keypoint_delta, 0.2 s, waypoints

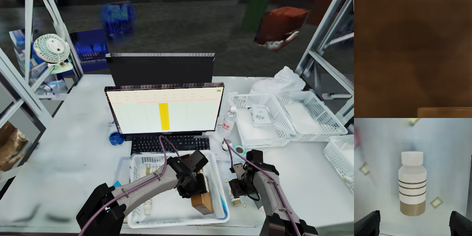R 272 780 293, -2 99 12, 98 0 20, 58. L 86 743 276, 39 92 2, 92 -39 6, 47. Camera 880, 0 73 68, 100 0 0

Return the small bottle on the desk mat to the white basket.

R500500500504500501496500499 L500499499464516495538485500
